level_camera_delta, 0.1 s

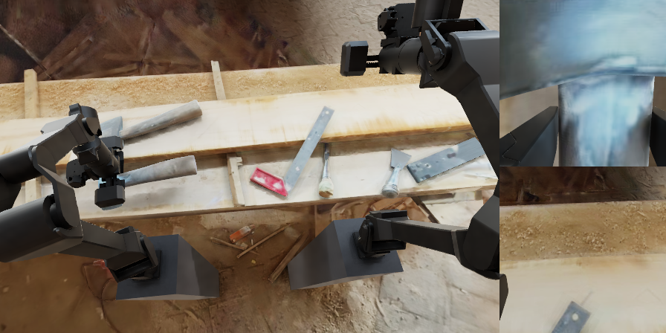R 267 388 473, -7 64 76, 100 1 9, 86. L -358 642 291, -9 100 2, -24 -4 97, 38. Camera 717, 0 89 46, 100 0 0

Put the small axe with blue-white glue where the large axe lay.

L504532500500491500462
